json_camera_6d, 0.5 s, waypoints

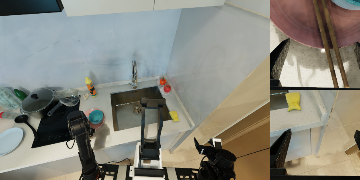R 413 304 690, 8 -41 91, 100 3 -7, 93. L -350 307 860, -3 25 97, 100 -2 3, 93. Camera 883, -1 -65 -76
{"right": {"position": [0.413, 0.304, 0.690], "rotation": [-0.005, -0.910, -0.415, 0.997, 0.028, -0.073], "gripper": 0.093}, "left": {"position": [-0.350, 0.307, 0.860], "rotation": [-0.027, -0.968, 0.250, 0.999, -0.019, 0.034], "gripper": 0.093}}

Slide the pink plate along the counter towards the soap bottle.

{"right": {"position": [0.413, 0.304, 0.690], "rotation": [-0.005, -0.910, -0.415, 0.997, 0.028, -0.073], "gripper": 0.093}, "left": {"position": [-0.343, 0.268, 0.905], "rotation": [-0.028, -0.974, 0.227, 0.999, -0.024, 0.023], "gripper": 0.093}}
